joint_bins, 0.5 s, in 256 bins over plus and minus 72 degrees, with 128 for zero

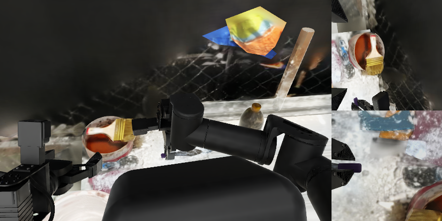R joints -65 -17 76 -88 19 62 82, 498 -5 47, 3 11 -99, 99 9 4, 18. L joints -1 48 20 -153 131 64 82, 373 226 269, 81 -12 -58, -16 -99 -2, 108. Camera 6 19 771, 70 -3 -71, -8 -100 -4

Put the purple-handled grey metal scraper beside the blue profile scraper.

130 134 128 136 128 125 124 0 128 128 128 128 128 128 128 255
